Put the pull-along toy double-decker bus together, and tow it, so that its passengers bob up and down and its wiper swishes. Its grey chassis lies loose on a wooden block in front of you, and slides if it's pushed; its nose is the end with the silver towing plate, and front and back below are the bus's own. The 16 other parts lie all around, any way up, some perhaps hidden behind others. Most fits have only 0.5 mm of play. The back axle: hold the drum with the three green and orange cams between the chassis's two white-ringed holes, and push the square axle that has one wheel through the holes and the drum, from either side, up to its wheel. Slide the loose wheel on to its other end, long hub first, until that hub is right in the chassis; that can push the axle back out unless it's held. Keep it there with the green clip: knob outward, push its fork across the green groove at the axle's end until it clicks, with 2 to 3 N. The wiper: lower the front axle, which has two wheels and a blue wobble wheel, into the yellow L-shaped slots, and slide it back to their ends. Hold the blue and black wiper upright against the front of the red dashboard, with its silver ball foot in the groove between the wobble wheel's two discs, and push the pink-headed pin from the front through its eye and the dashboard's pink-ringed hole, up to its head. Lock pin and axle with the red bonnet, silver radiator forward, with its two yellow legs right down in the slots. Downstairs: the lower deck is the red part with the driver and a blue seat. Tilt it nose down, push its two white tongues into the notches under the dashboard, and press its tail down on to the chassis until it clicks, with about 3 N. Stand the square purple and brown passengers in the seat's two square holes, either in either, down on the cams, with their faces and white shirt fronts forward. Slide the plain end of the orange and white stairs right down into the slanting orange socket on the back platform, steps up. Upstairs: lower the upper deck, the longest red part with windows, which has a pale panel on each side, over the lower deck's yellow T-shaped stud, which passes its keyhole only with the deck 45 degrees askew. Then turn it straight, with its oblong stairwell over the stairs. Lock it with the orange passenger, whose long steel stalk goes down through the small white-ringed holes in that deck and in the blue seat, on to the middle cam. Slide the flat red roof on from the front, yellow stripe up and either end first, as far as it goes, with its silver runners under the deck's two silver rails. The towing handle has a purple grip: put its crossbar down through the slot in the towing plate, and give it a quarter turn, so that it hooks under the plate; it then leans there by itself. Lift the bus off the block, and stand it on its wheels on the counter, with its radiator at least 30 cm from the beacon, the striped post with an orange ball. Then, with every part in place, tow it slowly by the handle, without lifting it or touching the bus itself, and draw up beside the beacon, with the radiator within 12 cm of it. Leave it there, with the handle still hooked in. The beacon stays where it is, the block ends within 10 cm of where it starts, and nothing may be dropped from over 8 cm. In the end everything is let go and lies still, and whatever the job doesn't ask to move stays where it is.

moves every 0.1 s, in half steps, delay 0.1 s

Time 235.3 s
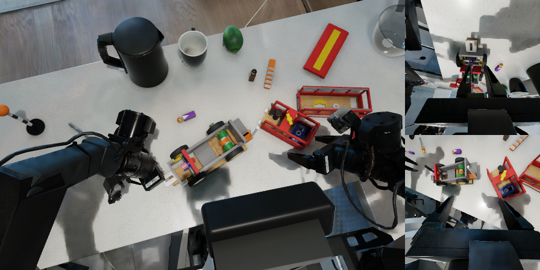C574 R562657286451577541585532542095 L472674276526596505446510583025

R556508505500538486500
R556506505500538486500
R554506504497538488500
R554508502497538488500
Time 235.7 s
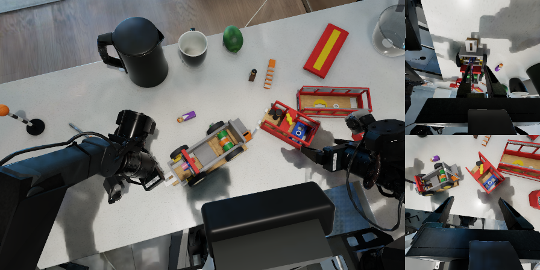C574 R571659287468581549595525521095 L472674276526596505446510583025

R556508507498538486500
R554508506498538486500
R554508506497538488500
R554508506499536488500
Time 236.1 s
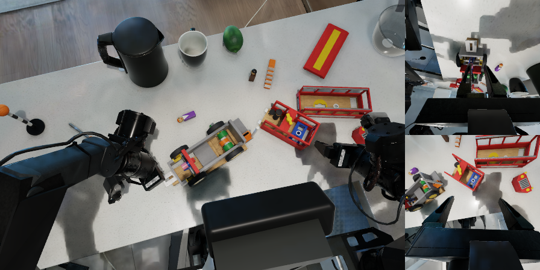C574 R581661288489584553599516494095 L472674276526596505446510583025

R556508507498538486500
R556510505496538485500
R554510504498538486500
R556512505498538486500
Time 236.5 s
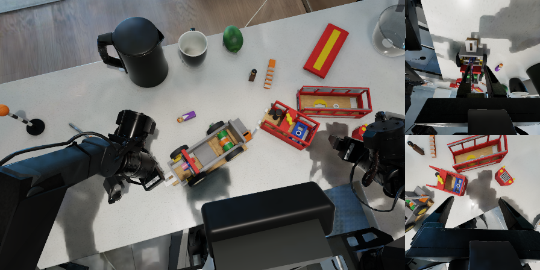C574 R593662289514584552594506466095 L472674276526596505446510583025

R554516504495538487500
R556516507497540488500
R553522508500538486500
R551526510502538486500
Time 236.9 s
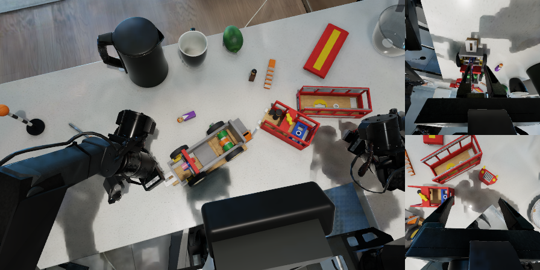C574 R601665290531583546584499445095 L472674276526596505446510583025

R547538514504538486500
R544544515506538487500
R536560516505534489500
R528566517507530489500
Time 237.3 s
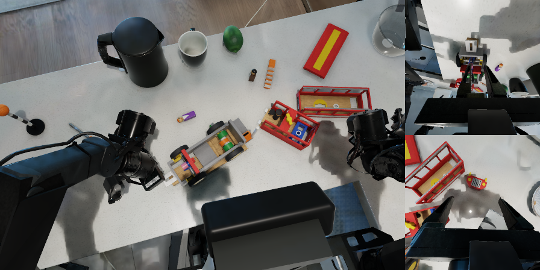C574 R609672293549579538566495425095 L472674276526596505446510583025

R520558515507524491500
R513550512507516495500
R507542513507512495500
R507534511507510495500
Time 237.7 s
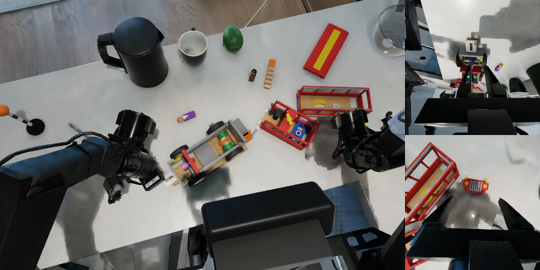C574 R612683296558574535554497416095 L472674276526596505446510583025

R503530508504506497500
R501522508504506498500
R501518508504504498500
R501514508504504498500
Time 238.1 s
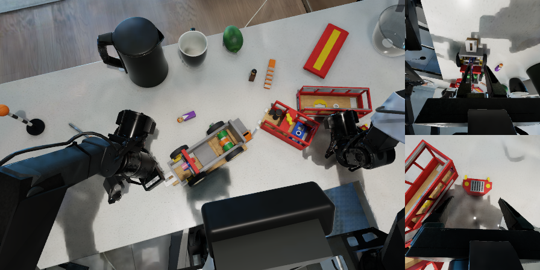C574 R613688298560572534550498414095 L472674276526596505446510583025

R501514506504504498500
R501514506504504498500
R501514506504504498500
R502508504
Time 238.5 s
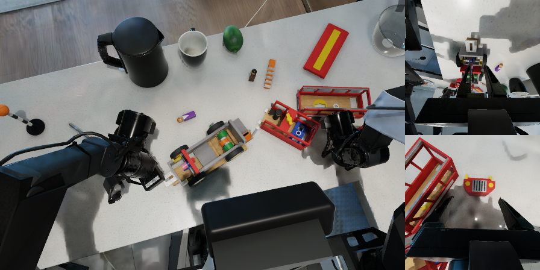C574 R613691299562571534549500413095 L472674276526596505446510583025

R502502504
R502500502
hold
hold
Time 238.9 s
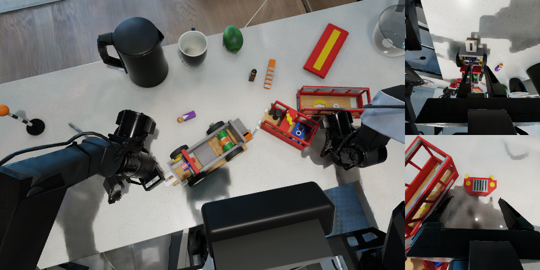C574 R613692299562571534548500412095 L472674276526596505446510583025

hold
hold
R520514502
R534526502500502498500
R543532495
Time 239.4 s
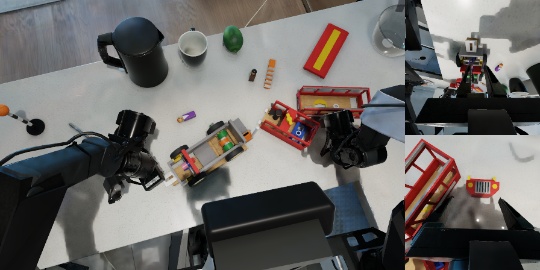C574 R614693301562570536548502412095 L472674276526596505446510583025

R527522493
R520516500
R515516506
R517516508
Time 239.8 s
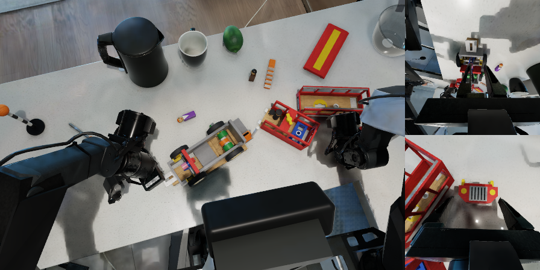C574 R619697301563570535548501412095 L472674276526596505446510583025

R515514508
R513512510
R507508505
R507508505
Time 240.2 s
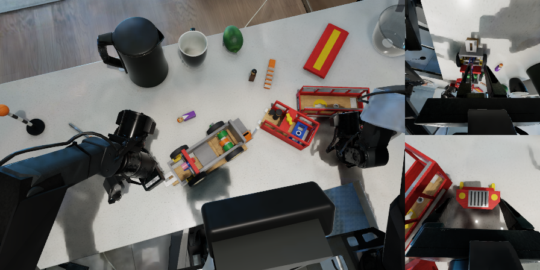C574 R621700302563570534547500412095 L472674276526596505446510583025

R509510505
R511510505
R508506503500500500460
R504502502500500500460
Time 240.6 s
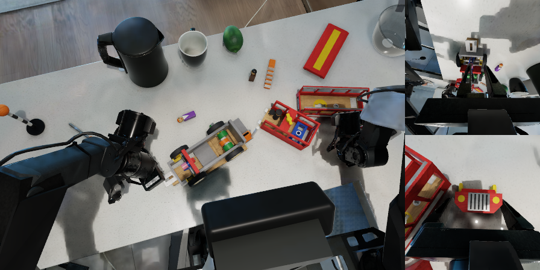C574 R623702303563570534547500412088 L472674276526596505446510583025

R502502500500500502460
R502502500500500502460
R502500500500500500460
R502502500500500500460
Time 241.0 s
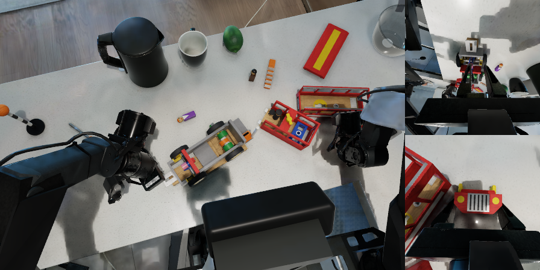C574 R623702303563570534547501412075 L472674276526596505446510583025

hold
hold
hold
hold
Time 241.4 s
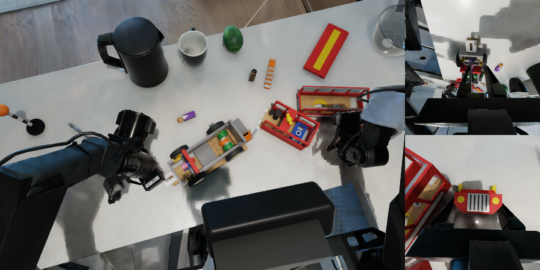C574 R623702303563569534547501412075 L472674276526596505446510583025

R498460498498498500490
R497420496496496500490
R483388504499482492490
R472380517502468486490
R450406530499462490490
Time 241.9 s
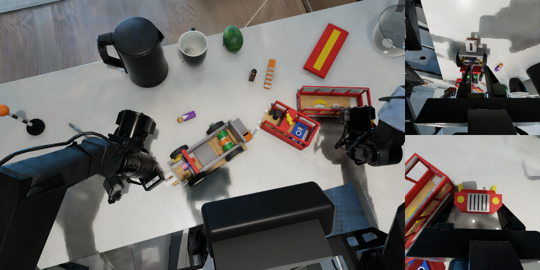C574 R622689303562569537555495417075 L472674276526596505446510583025

R438426547500462496490
R433456558502466502490
R436476561502472504490
R439488559500474504490
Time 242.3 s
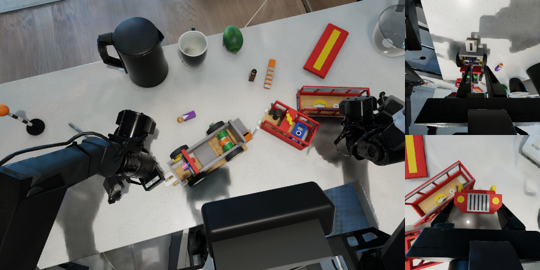C574 R610678312552570550575492434075 L472674276526596505446510583025

R437488555502476504490
R435488551502476504490
R434488548500474504490
R456488533502484502490
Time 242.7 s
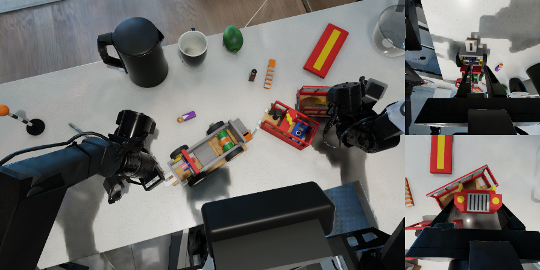C574 R600676320542571556584493446075 L472674276526596505446510583025

R454486533502486502490
R443486535500480502490
R428482544502474504490
R452484529504484502490
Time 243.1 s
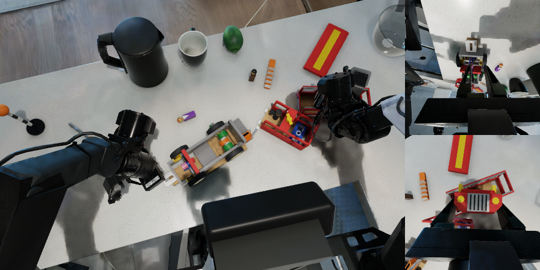C574 R588675328531573561591495460075 L472674276526596505446510583025

R451482526502484502490
R440480529502480502490
R427474538504476502490
R449480524502484502490
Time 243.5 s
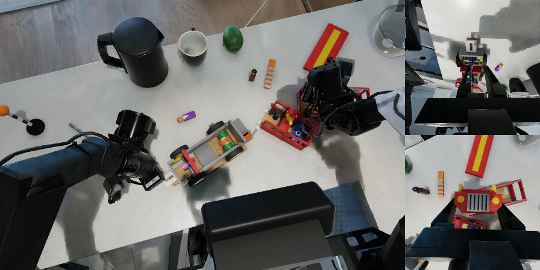C574 R580673332523573564595496470075 L472674276526596505446510583025

R449482520502484502490
R439478521502480502490
R422474527503478504490
R445478520504486502490
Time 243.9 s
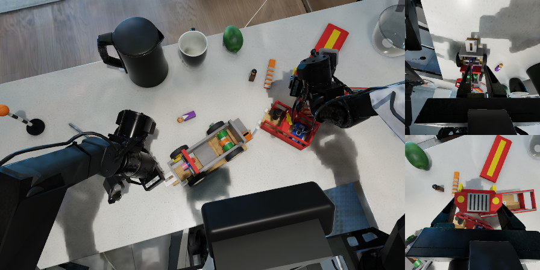C574 R569670336514573567598498482075 L472674276526596505446510583025

R446484518504486502490
R437488519504484500490
R420484525504480502490
R444486515502488502490
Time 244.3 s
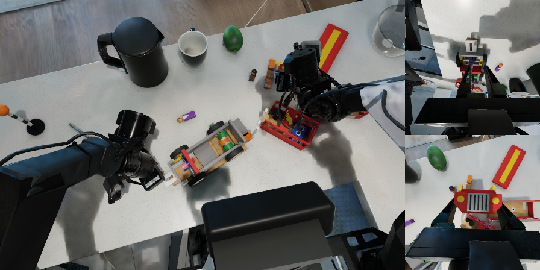C574 R558668340506573569600499493075 L472674276526596505446510583025

R446490516504490502490
R435496518502488502490
R419498522504486502490
R444496513502490502490
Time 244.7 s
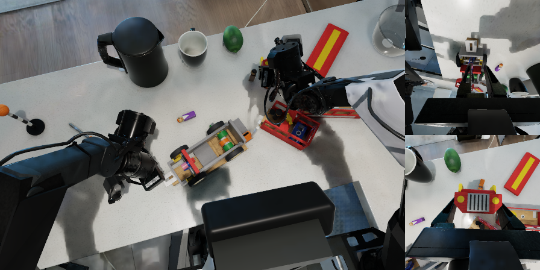C574 R547668344499572569600500501075 L472674276526596505446510583025

R445496507502492502490
R435498508502490500490
R416494512506488503490
R441496505504492502490
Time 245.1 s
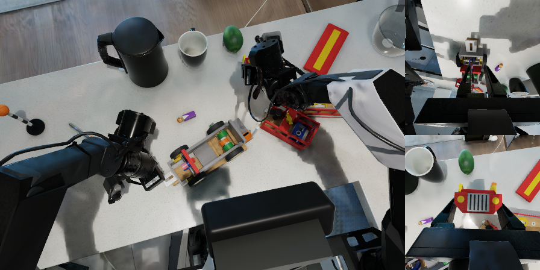C574 R536669346493572569600502508075 L472674276526596505446510583025

R446500500502492500490
R434500500502490500490
R417496500504488502490
R440492499504492502490
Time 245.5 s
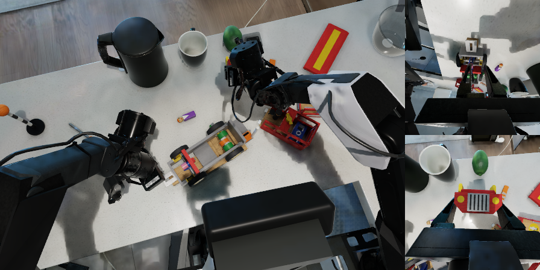C574 R524671347488572569599502514075 L472674276526596505446510583025

R444496493502492502490
R434498492504492502490
R419494490506488503490
R439496489502490502490
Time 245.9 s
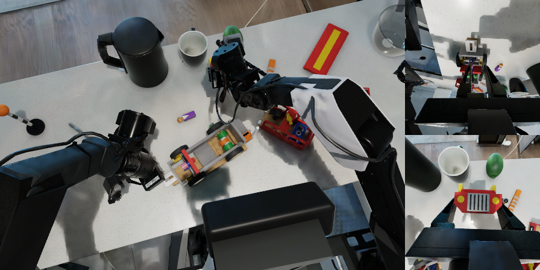C574 R511672346482570569598504521075 L472674276526596505446510583025

R445496485502492502490
R437496484504492502490
R420494478504488502490
R440492481504490502490
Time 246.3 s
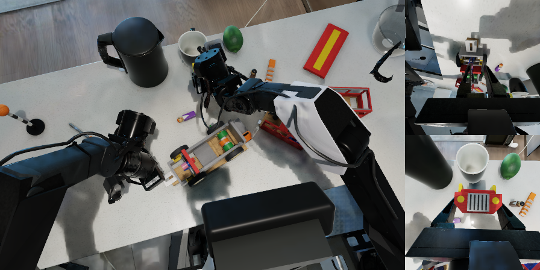C574 R501673344478570568596505526075 L472674276526596505446510583025

R446498477502490502490
R443504473502488500490
R429502467504486502490
R445500469502488502490
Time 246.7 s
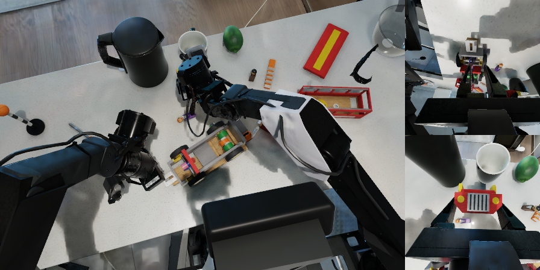C574 R491675340473569567594505533075 L472674276526596505446510583025

R449510470502484500490
R447520469502480500490
R438522466504478500490
R453510474504486500490
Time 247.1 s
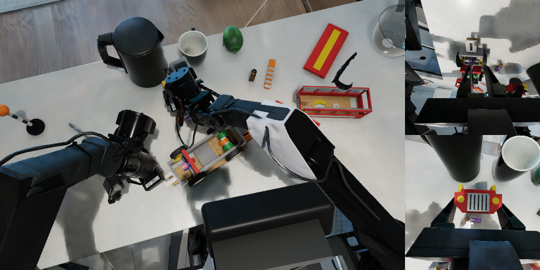C574 R481679334465569563589504545075 L472674276526596505446510583025

R459520471502484500490
R459528469502478498490
R459528471502478498490
R466512478502486500490
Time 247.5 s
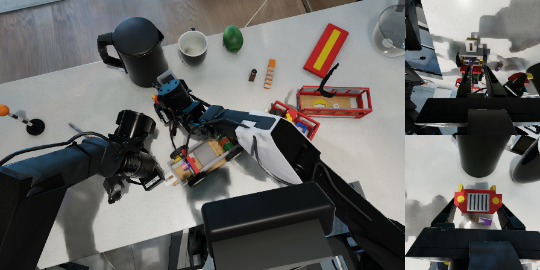C574 R474686329458570558582503556075 L472674276526596505446510583025

R474512479502488500490
R476512479504488500490
R478506481504488500490
R480504481502490500490
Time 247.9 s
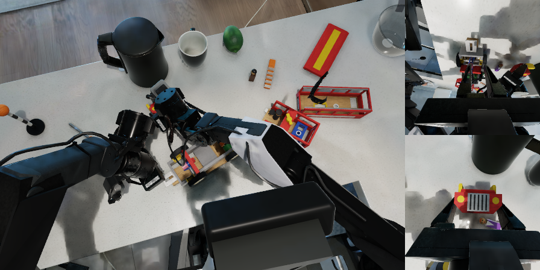C574 R470692325454570554577501564075 L472674276526596505446510583025

R484502486502492500490
R483498488504494500490
R483496490504494502490
R483496488502494502490
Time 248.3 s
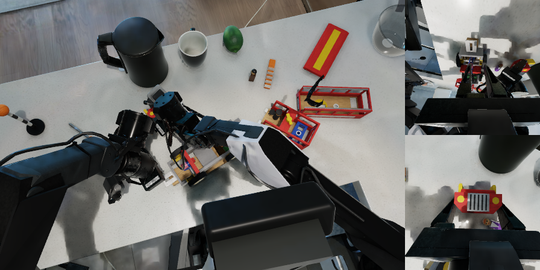C574 R468694323451570552573500568075 L472674276526596505446510583025

R485496490502494502490
R487494492
R489492495
R490486497
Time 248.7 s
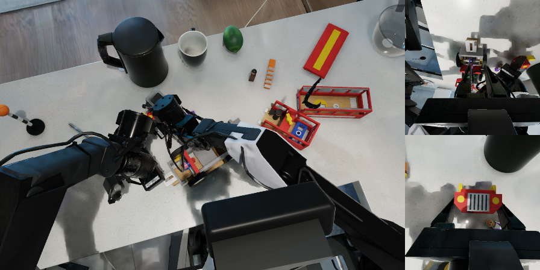C574 R467696321450570551571501570075 L472674276526596505446510583025

R492484497
R492486497
R492486497
R494488499
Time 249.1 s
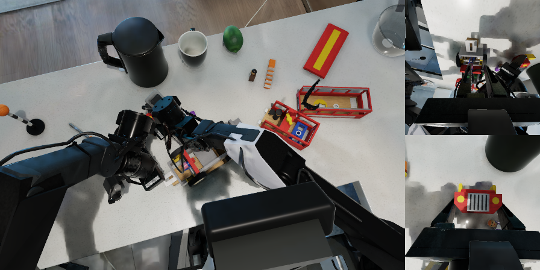C574 R466696320449570550571501570075 L472674276526596505446510583025

R498490502
R500490504
R500494502
hold
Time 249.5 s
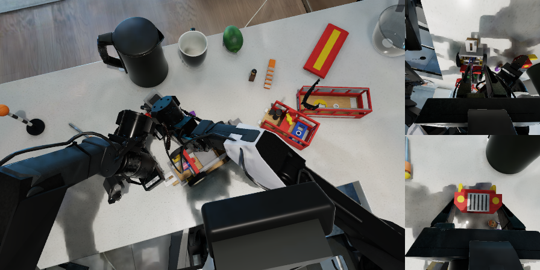C574 R466695320449569551571501570075 L472674276526596505446510583025

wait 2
R502514502
R504524502
R505528505500500498490
R506530503
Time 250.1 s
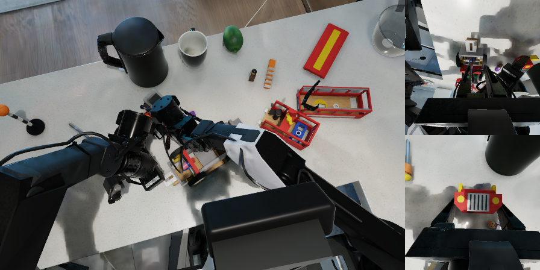C574 R465695321448568551571500571075 L472674276526596505446510583025

R507528505
R507524507
R507518505
R505516505
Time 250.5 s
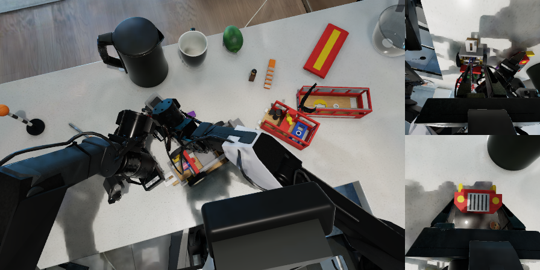C574 R466700320449570551571500571075 L472674276526596505446510583025

R503518504
R504518502
R503512504
R504510502
